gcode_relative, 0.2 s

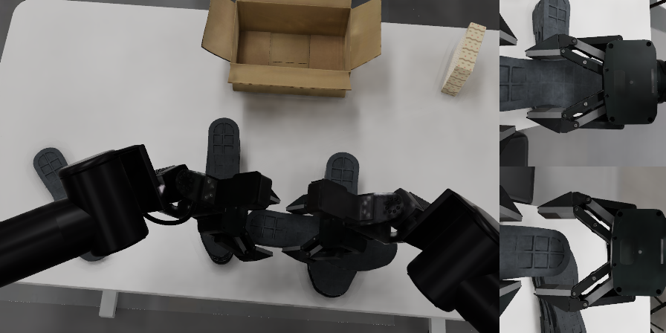R 406 -23 148, -2 71 -70, 100 4 1, 60. L 404 15 151, 2 -71 -71, -100 -1 -2, 78. Camera 142 6 1094, 36 5 -93, 15 -99 0

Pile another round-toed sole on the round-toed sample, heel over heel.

T1 G91 G1 X-0.5 Y-7.5 Z0.2 A0.0 B0.0 C0.0 S26.8
T2 G91 G1 X-0.5 Y5.6 Z6.2 A0.0 B0.0 C0.0 S79.4
